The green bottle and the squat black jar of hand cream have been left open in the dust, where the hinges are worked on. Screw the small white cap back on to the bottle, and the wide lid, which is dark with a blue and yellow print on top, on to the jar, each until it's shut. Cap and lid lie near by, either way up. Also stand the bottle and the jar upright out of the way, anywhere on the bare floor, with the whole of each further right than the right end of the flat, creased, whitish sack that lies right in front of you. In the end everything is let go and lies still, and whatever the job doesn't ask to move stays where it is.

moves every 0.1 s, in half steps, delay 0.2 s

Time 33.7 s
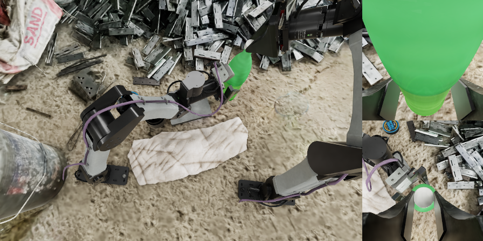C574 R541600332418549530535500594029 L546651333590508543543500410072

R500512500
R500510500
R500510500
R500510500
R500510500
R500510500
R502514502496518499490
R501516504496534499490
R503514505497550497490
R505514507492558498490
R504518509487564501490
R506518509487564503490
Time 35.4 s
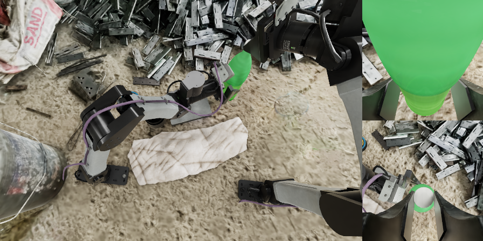C574 R541600334443549566574496567029 L546651333590508543543500410072

R508518502492564509490
R508520500492564507490
R509520498492562509490
R509520498494562509490
R509520498494562509490
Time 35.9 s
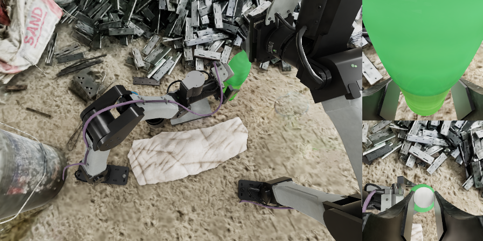C574 R542600335471550582593496535029 L546651333590508543544499410072

R509520498494562509490
R509520498494562509490
R509518498496560509490
R509518496496560509490
R509518494496560509490
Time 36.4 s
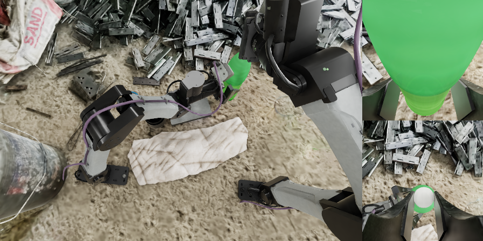C574 R542600335500548587600496503029 L546651333590508543544499410072

R509518494496560509490
R512518492496560509490
R510516492497558512490
R510516492499558512490
R510514492501558513490
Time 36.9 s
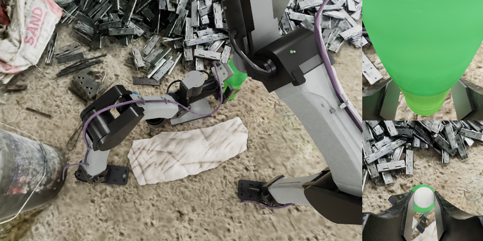C574 R543600335535549580593495463029 L546651333590508544544498410072

R508514491501542513490
R508514493503526513490
R506512493503514515490
R501510496501508513490
R496510499499504512490
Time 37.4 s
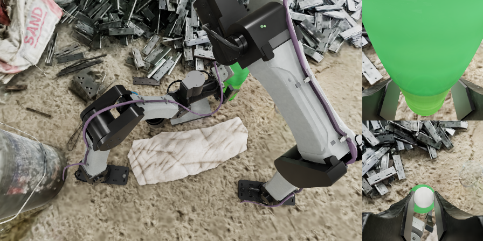C574 R544601335554548569580495440029 L546651333590508543544499410072

R496510501499502512490
R495510503499502512490
R493510503499500512490
R493510503500500510490
R493508503498500508490
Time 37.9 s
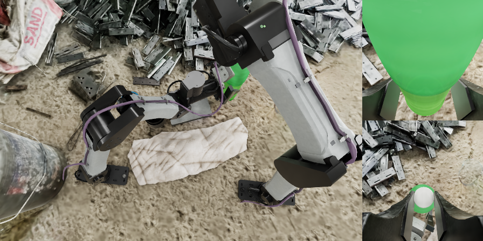C574 R545601334555548568579496438029 L546651333590508543543500410072

R495508503498500508490
R495508503498500508490
R495508503498498508490
R493504503498498508490
R493500503498498508490
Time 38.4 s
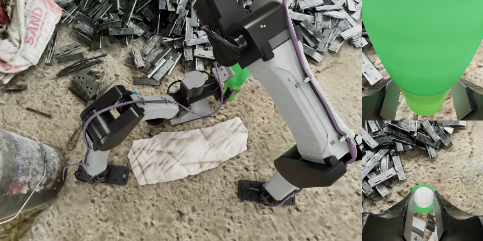C574 R545601334556548568578498438029 L546651333590508543543500410072

R495500503498498508538
R493500503499498506538
R495494503501500504527
R506474499507502504500
R511458496514502503500
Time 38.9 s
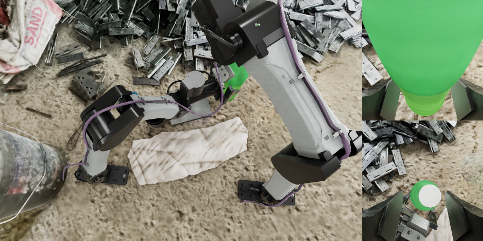C574 R543606334553553566579496439066 L546651333590508543543501410072

R515450499518502504500
R515452499516504501500
R520464504516486503500
R526478512514470501500
R517488514510456502500
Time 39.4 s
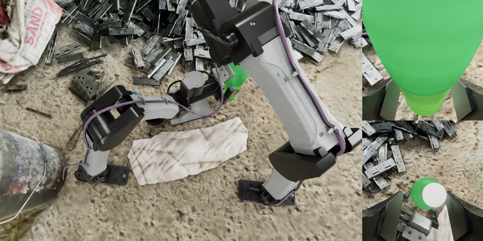C574 R542607334552555565580495440066 L546651333590508543543501410072

R490484529511446506500
R465488538511438506500
R460496534507434504500
R461494530507432504500
R461488529509432504500
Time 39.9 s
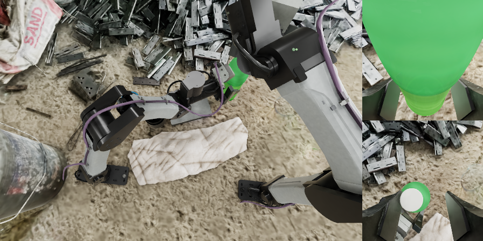C574 R549605333539554575590497456066 L546651333590508543543501410072

R460484524511432504500
R459484522511430504500
R457486519511430506500
R457486517511428506500
R456486513511428506500
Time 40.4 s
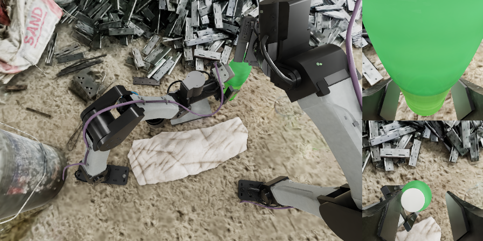C574 R547606334508556583600498491066 L546651333590508543543501410072

R455484511511426504500
R455484509513426505500
R456484507513426505500
R456482505513426505500
R456482503513426507500
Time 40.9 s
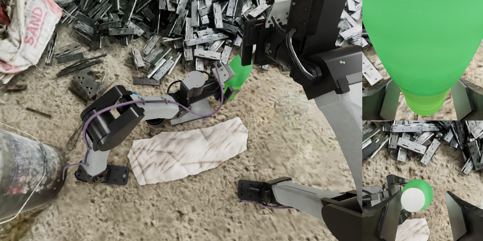C574 R546607335479557579597501525066 L546651333590508543543501410072

R456484503513426507500
R457488501511426506500
R459498499507424504500
R460502494505424503500
R463502490503424505500
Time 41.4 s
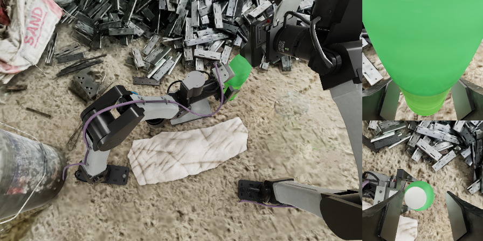C574 R544604335451554569582501557066 L546651333590508543543501410072

R464504486503426505500
R467506483503426507500
R468510479501426506500
R472512478498442508500
R474512478498460510500
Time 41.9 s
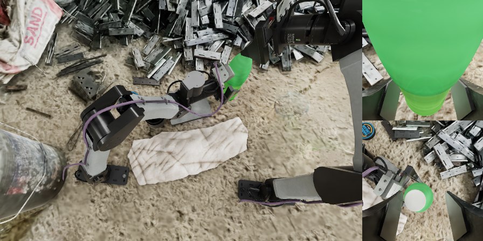C574 R542603336431554548557500582066 L546651333590508543543501410072

R476512477496474509460
R481506486498482510460
R483504494500486510465
R487502503502488509486
R487504503500490508487
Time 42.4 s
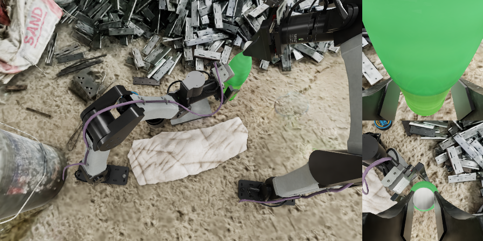C574 R541604333423554535542501591029 L546651333590508543544500410072

R487504501501492506487
R490504500499494504490
R492510500499514504490
R492516500497530503490
R497516503498546502490
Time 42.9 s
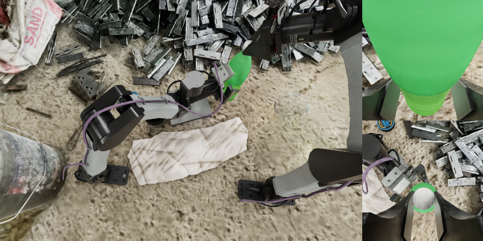C574 R540604333421551533539501592029 L546651333590508544544499410072

R498514508494556499490
R498516510492562498490
R499516512490564500490
R499514512492566500490
R501514513491566502490
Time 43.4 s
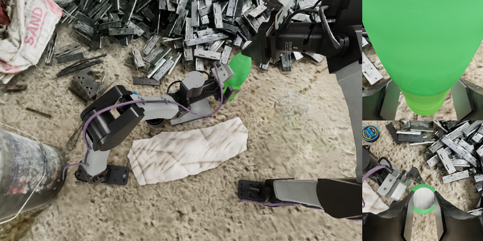C574 R540604334431549553560498580029 L546651333590508544544500410072

R504514511493568503490
R506512509493568505490
R508510510495568505490
R510508508495568505490
R512508509497570503490
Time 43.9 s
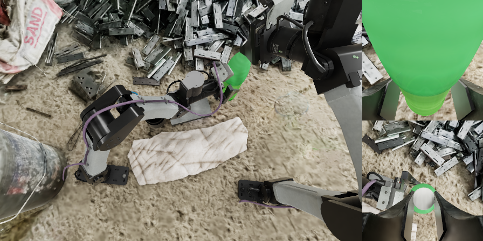C574 R540604335451551571581498558029 L546651333590508544544499410072

R515506507499570504490
R517506506501572504490
R517506506501572504490
R519506506501572504490
R519506506501572504490
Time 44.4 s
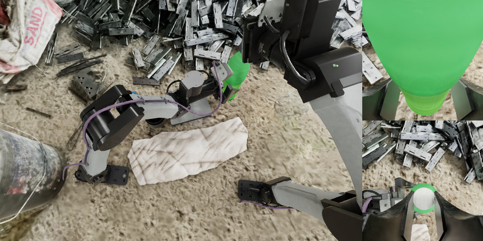C574 R541604336480552583597498524029 L546651333590508544544498410072

R522506505501572504490
R522506503503572503490
R524506501503574503490
R524506501505574503490
R525506499505576503490
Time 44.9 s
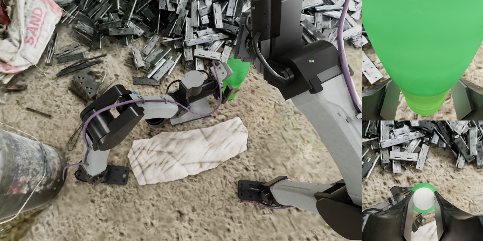C574 R542604336509553584600498491029 L546651334590507544544497410072

R527504498507576504490
R526504495510562502490
R524504495512546503490
R521504496512532501490
R516504499510524500490
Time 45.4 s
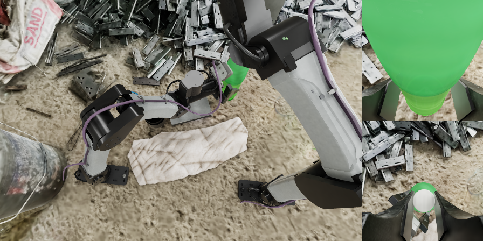C574 R543604337534555576592497461030 L546651334590508544544498410072

R514504503510520500490
R511502504511518498490
R511502504509516498490
R509502506509512498490
R509502506506510499490
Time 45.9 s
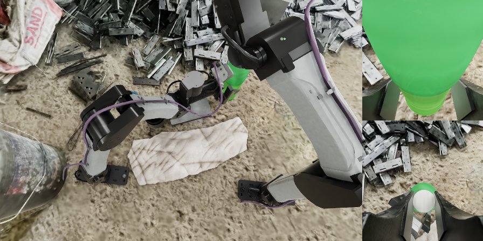C574 R544604335539554575589498454029 L546652333590508543543500410072

R507502506504506499490
R503504505
R501504504
R499502504
R499504504
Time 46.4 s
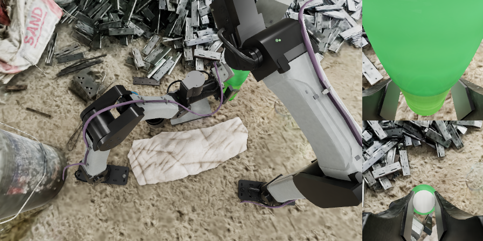C574 R545604335543551574587499450029 L546652333590508543543500410072

R499504504
R499504504
R499504504
R499504504
R499504504
R499504504
R499502504
R499500504
R499500504498498500538
R499500504498498500538
R500496502498498500528
R505480495
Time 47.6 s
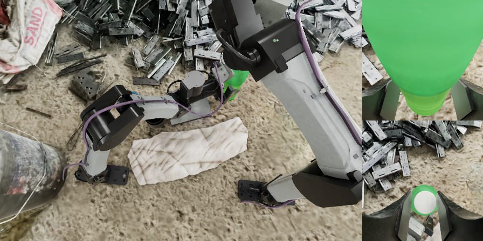C574 R545604336544551574586500449038 L546652333590508543543500410072

R508470491
R508470491
R508470491
R506470493503480503500
R503468495503464503500
R498474498503452503500
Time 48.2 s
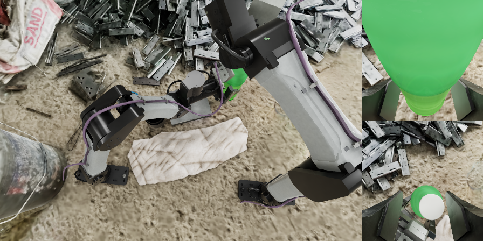C574 R544607337545552573586498449066 L546652333590508543543501410072

R489484506504444501500
R474498515502440500500
R468506518500436500500
R466502517502436500500
R465496513504434501500
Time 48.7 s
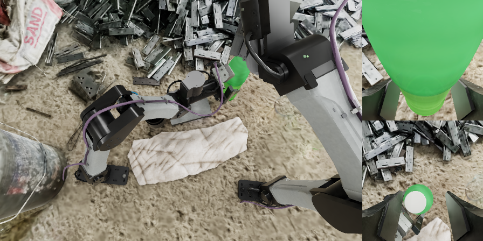C574 R547604335524553582596499472066 L546652333590508543543501410072

R463492509505434503500
R463490509507432504500
R464492507507432504500
R462494504505432503500
R459494501505430503500
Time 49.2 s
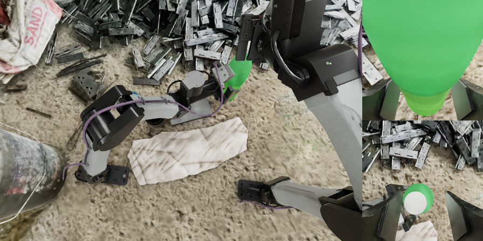C574 R546605336496554584600499506066 L546652333590508543543501410072

R459494499507430504500
R460492498507430504500
R460492496507430506500
R460494496507430506500
R462494496505430505500
